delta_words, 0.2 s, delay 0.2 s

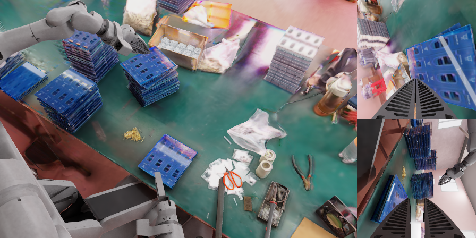R -74 964 435, -21 16 96, 2 -98 17, 31. L -134 843 961, 59 74 33, -68 67 -29, 0. Camera 1089, 0 81 58, 100 0 0

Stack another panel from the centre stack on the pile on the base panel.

R left 2 up 12 near 2 tipright 2 close 3 L right 0 tipaway 0
